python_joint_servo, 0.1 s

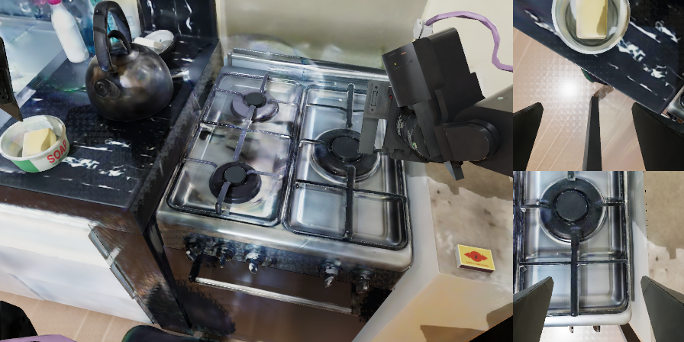R joints 33 74 50 -21 34 28, 321 -198 143, 79 -15 -59, -17 -99 2, 86. L joints 21 81 74 -49 0 1, 312 431 188, 52 21 -83, 35 -94 -1, 86. Camera -80 8 548, 64 3 -77, 3 -100 -1
right.servo_j([0.579, 1.288, 0.868, -0.372, 0.595, 0.486])
right.gripper.move(0.086)
left.servo_j([0.368, 1.408, 1.296, -0.863, 0.000, 0.011])
left.gripper.move(0.086)

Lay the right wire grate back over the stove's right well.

right.servo_j([0.573, 1.282, 0.865, -0.362, 0.585, 0.484])
right.gripper.move(0.087)
left.gripper.move(0.087)
